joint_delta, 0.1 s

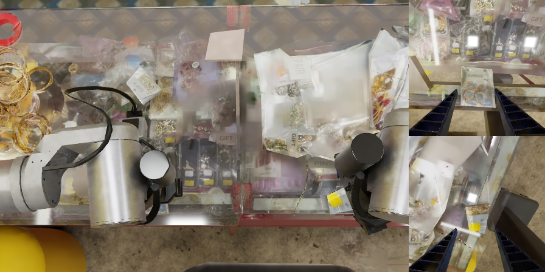R joints -63 -73 64 -134 -75 83 58, 254 -205 51, 3 -8 -100, -94 -33 0, 63. L joints -56 55 -60 -129 63 92 3, 263 135 19, 8 0 -100, 7 -100 1, 63. Camera 154 4 893, 24 4 -97, 0 -100 -4

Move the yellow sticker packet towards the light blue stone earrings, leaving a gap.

R500500500500500500500499 L482507493494514497489501
